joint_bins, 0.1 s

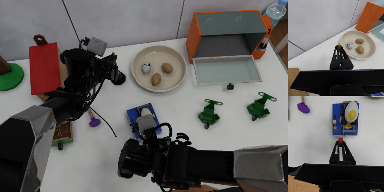R joints 69 116 -83 35 -31 53, 229 12 67, 57 9 -82, 15 -99 0, 12. L joints -23 121 -78 -24 -13 4, 509 74 130, 74 -56 -37, -60 -80 1, 6. Camera 82 49 673, 44 -8 -89, -18 -98 0

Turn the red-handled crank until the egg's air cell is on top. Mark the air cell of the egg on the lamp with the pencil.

128 128 128 128 128 128 17 128 128 128 128 128 128 0
